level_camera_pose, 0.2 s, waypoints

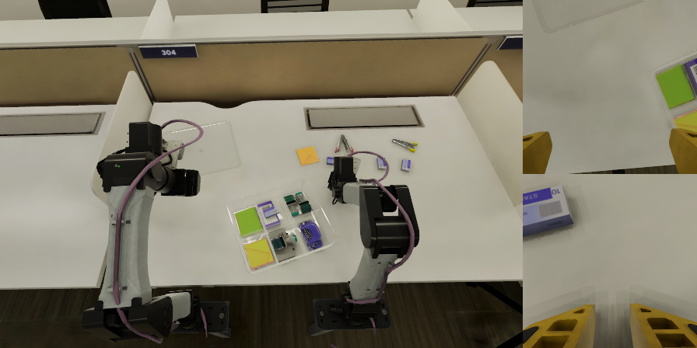R 285 894 530, 28 75 60, 92 -3 -39, 22. L -227 620 365, 3 91 42, 100 -1 -5, 76. Camera 915, -2 84 54, 100 2 0
R571723382528575560592497461022 L443655341503591542600499495076

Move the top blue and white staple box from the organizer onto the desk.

R571723386526569568593500464018 L443655341503591541600499495077
